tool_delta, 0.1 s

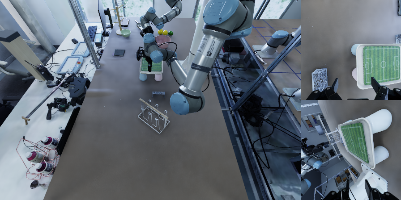R 43 798 1305, 41 34 -85, 31 82 48, 43. L -6 798 916, 2 98 20, 6 -20 98, 88. Camera 1004, -1 81 58, 100 1 0

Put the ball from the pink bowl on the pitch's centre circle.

R473497468472487502499 L500500500500500500500
